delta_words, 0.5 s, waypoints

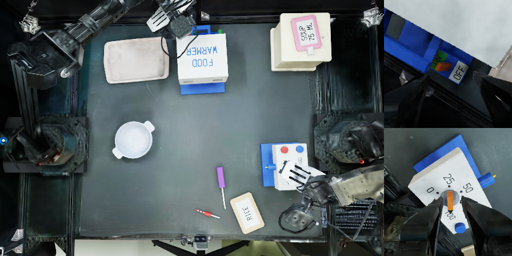R 273 726 -83, -2 100 0, -88 -2 47, 23. L -50 790 372, 32 93 -16, -81 18 -56, 58. Camera 871, -2 100 7, 100 2 0

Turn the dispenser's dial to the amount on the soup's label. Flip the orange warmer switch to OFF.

R right 3 down 7 away 2 tipaway 1 ccw 1 tipright 1 close 20 L right 9 down 17 near 8 tipaway 0 close 1
